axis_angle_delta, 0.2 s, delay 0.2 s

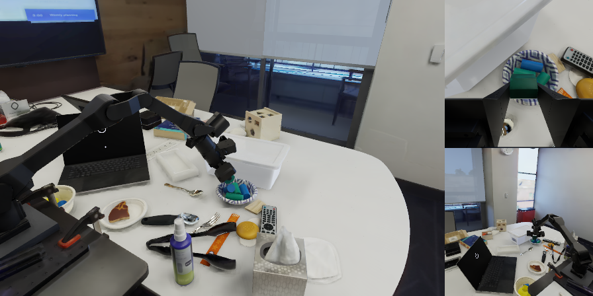R 562 -234 96, 42 -29 -86, -61 -79 -3, 37. Camera -146 -633 616, 77 45 -45, 51 -86 0

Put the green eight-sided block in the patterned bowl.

position: 1.8 -5.1 0.4; rotation: -0.82 -0.53 -0.20 6.1; gripper: 3.3
